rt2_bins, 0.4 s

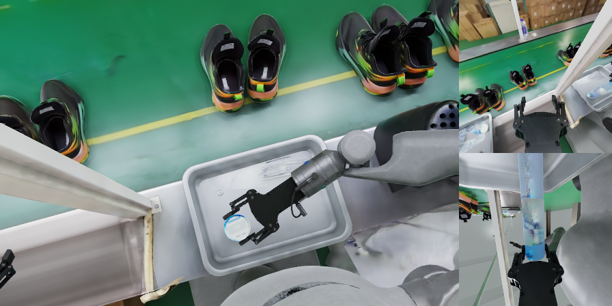R 196 26 212, -27 93 -25, -96 -28 0, 49. L 262 422 340, 76 -30 -58, -38 -92 -3, 70. Camera 180 50 942, 21 -6 -98, -29 -96 0

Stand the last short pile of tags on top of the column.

0 128 128 128 128 128 128 0 128 128 128 128 128 128 0
